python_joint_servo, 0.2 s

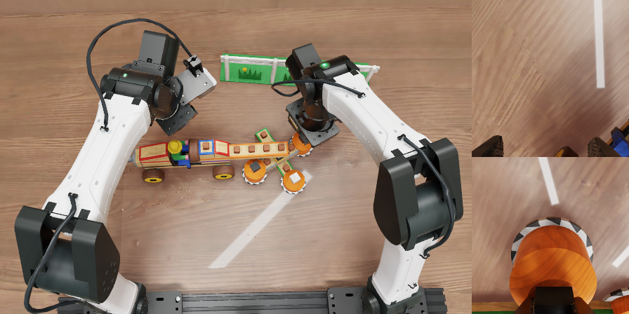R joints 19 115 90 -67 -2 81, 356 -124 80, 0 0 -100, -88 -48 0, 18. L joints -14 99 84 -55 2 39, 386 149 164, 34 -14 -93, -77 -61 -19, 44. Camera 20 38 903, 33 -1 -94, -2 -100 0
right.servo_j([0.339, 2.005, 1.572, -1.174, -0.036, 1.414])
right.gripper.move(0.018)
left.servo_j([-0.250, 1.720, 1.467, -0.959, 0.029, 0.677])
left.gripper.move(0.044)

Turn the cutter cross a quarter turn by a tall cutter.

right.servo_j([0.332, 1.952, 1.481, -1.152, -0.040, 1.651])
right.gripper.move(0.000)
